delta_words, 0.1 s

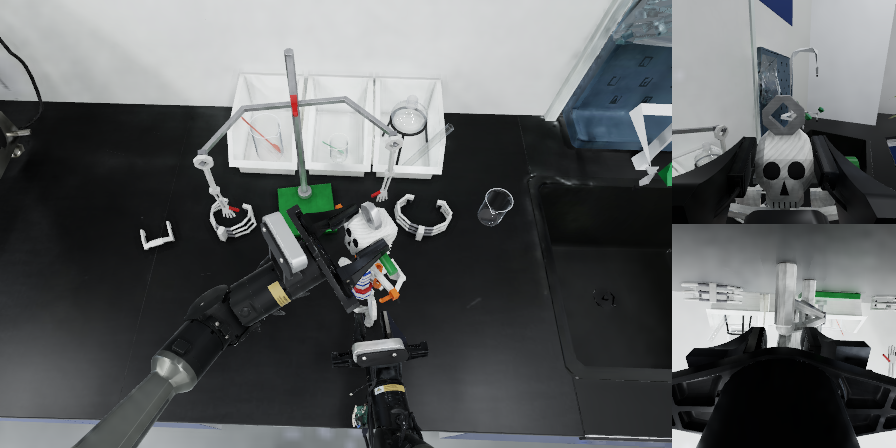R 66 771 217, -11 27 96, -99 5 -12, 29. L 39 518 267, 85 -16 49, 50 0 -87, 46. Camera 839, 0 88 47, 100 0 0

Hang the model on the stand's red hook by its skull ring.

R up 20 away 5 tipaway 3 cw 1 tipleft 2 open 1 L right 1 up 2 near 1 tipaway 0 close 46
